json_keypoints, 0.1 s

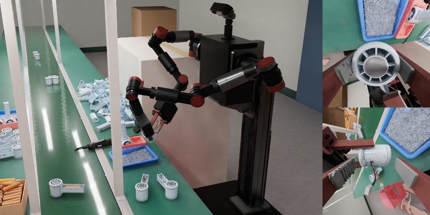R 409 54 199, 66 36 -66, -52 -42 -74, 69. L 453 77 178, -36 -42 -83, 15 -91 39, 56. Camera 943 1615 903, -32 -88 -34, -94 34 0
{"right": {"points": [330.6, 10.2, 278.9, 432.5, 72.4, 232.6, 386.4, 34.8, 166.3]}, "left": {"points": [496.6, 127.4, 277.7, 458.4, 43.0, 192.6, 447.3, 111.7, 163.1]}}

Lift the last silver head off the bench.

{"right": {"points": [332.0, 11.0, 277.6, 434.0, 73.0, 231.3, 387.4, 35.3, 164.7]}, "left": {"points": [496.7, 127.4, 277.8, 455.4, 61.6, 184.6, 450.3, 93.1, 171.1]}}
